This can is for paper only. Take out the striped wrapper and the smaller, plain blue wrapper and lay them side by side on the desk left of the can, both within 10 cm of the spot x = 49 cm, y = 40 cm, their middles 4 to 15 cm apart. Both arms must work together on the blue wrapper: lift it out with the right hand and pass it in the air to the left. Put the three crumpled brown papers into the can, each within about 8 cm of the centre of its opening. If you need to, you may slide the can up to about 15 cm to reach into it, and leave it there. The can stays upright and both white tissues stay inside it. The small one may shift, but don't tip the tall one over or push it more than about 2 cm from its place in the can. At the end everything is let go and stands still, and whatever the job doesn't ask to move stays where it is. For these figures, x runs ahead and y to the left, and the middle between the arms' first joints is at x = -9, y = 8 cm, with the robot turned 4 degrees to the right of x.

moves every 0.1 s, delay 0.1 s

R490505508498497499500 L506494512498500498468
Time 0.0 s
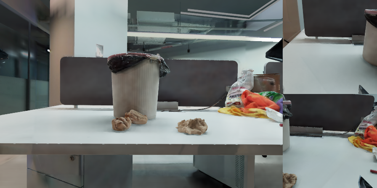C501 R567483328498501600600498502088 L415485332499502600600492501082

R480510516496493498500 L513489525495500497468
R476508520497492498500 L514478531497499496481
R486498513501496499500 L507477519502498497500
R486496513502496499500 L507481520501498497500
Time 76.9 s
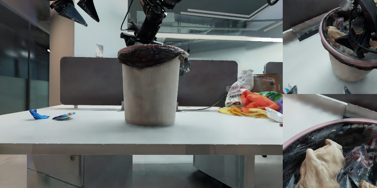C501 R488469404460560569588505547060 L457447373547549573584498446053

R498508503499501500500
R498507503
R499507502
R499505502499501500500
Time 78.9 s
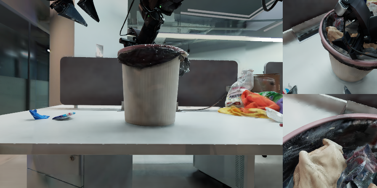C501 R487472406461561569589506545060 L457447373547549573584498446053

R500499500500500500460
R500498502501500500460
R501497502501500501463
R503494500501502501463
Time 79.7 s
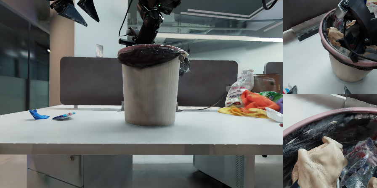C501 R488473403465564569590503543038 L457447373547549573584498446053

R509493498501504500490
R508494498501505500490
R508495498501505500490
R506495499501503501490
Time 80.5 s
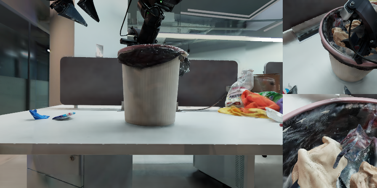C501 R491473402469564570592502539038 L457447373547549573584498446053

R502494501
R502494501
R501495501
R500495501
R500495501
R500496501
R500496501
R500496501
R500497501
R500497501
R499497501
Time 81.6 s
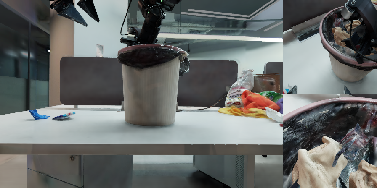C501 R491473402469564570592502539038 L457447373547549573584498446053

R499499501
hold
R500498501
R500499501
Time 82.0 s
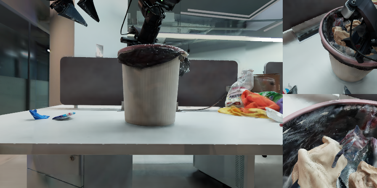C501 R491472402468564570592502539038 L457447373547549573584498446053

hold
hold
hold
hold
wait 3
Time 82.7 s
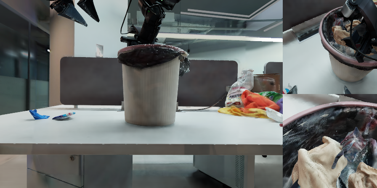C501 R491472402468563571592503539038 L457447373547549573584498446053

hold
R500502500500500500515
R500502500500500500515
R500502500500500500512
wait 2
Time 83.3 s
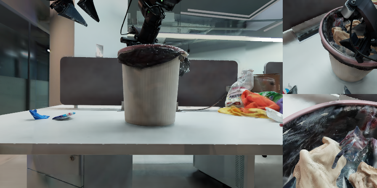C501 R491472402468563570592502539051 L457447373547549573584498446053

hold
hold
hold
hold
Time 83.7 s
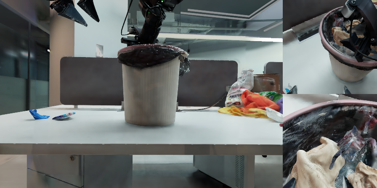C501 R491473402469563571592503539051 L457447373547549573584498446053

R502483494
R505467488
R516459480502500500500
R526462474
R532473476502500500500
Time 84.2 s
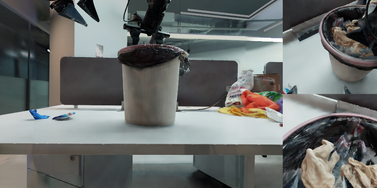C501 R496458396468562572592503539051 L457447373547549573584498446053

R533486480502500500500
R531493482503500500500
R517495490
R517493490503499501500
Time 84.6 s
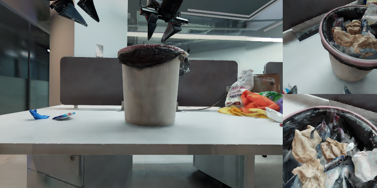C501 R509453388470560574593502537051 L457447373547549573584498446053

R522495485503498501500
R531494482503499501500
R519492490504499501500
R518495490503499501500
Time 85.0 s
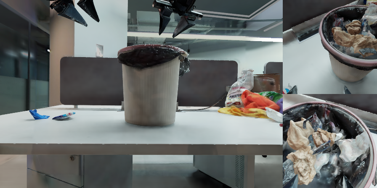C501 R519451382469556576593502537051 L457447373547549573584498446053

R523499486502498501500
R531496483503499501500
R519494490503499501500
R517496490503499500500
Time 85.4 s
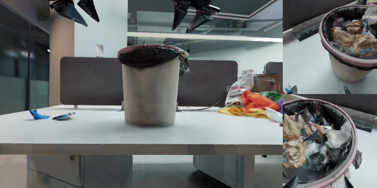C501 R529449376467554578593502538051 L457447373547549573584498446053

R523499487502498500500
R530496485503499500500
R519495490503499501500
R514498492
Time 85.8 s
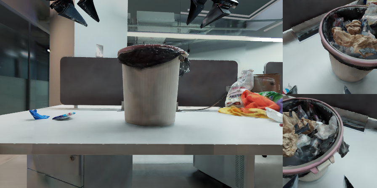C501 R538447371468551580593501537051 L457447373547549573584498446053

R513500493501498500500
R514500493
R510500494501498500500
R508501495
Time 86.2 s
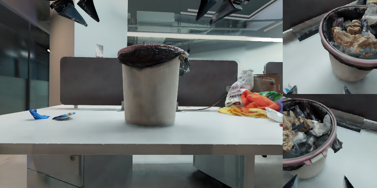C501 R543446368467549581593500538051 L457447373547549573584498446053

R506501496
R505501497
R505503497499499500500
R505504497
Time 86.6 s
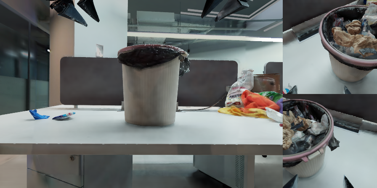C501 R546445366466548581592500538051 L457447373547549573584498446053

R505503496
R503503498
R500504499
R499505500
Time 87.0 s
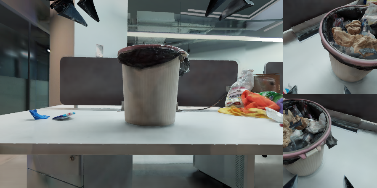C501 R548445365466548581592500538051 L457447373547549573584498446053

R499504500
R499504501
R499504501
R499503501
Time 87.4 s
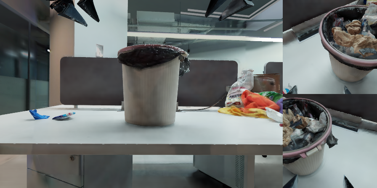C501 R547446365466548581592500539051 L457447373547549573584498446053

R499502501
hold
hold
hold
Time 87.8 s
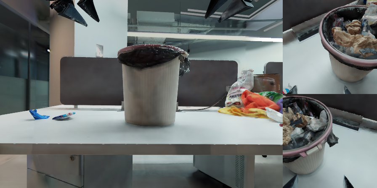C501 R547446365466549580592501539051 L457447373547549573584498446054

hold
hold
hold
hold
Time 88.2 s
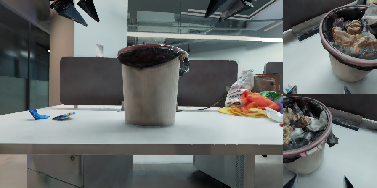C501 R547446365466549580592501539051 L457447373547549573584498446054

hold
hold
hold
hold
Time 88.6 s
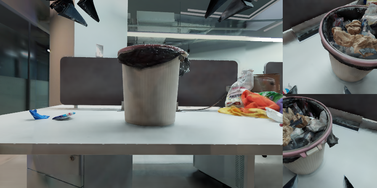C501 R547446365466549580592501539051 L457447373547549573584498446054

hold
hold
hold
hold
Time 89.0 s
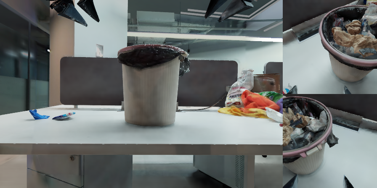C501 R547446365466549580592501539051 L457447373547549573584498446054

done
